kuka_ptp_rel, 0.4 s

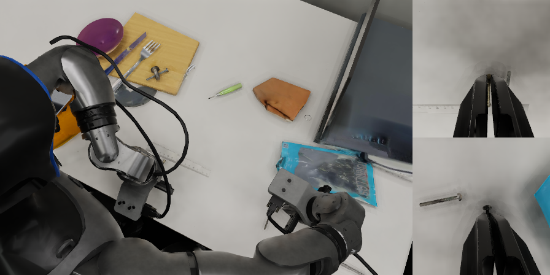R joints -65 -58 102 59 46 -37 62, 264 -256 12, -4 38 -92, 100 5 -2, 2. L joints -84 21 -110 -30 24 47 -68, 155 -4 13, 13 4 -99, -20 98 1, 3. Camera 68 -202 756, 28 21 -94, 60 -80 0

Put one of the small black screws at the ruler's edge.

R: PTP_REL {A1 -1.55, A2 -2.64, A3 0.53, A4 -4.65, A5 -0.45, A6 2.18, A7 -0.88}
R: GRIP(0.0)
L: PTP_REL {A1 -0.06, A2 0.04, A3 0.24, A4 0.47, A5 -0.42, A6 -0.08, A7 0.26}
L: GRIP(18.0)
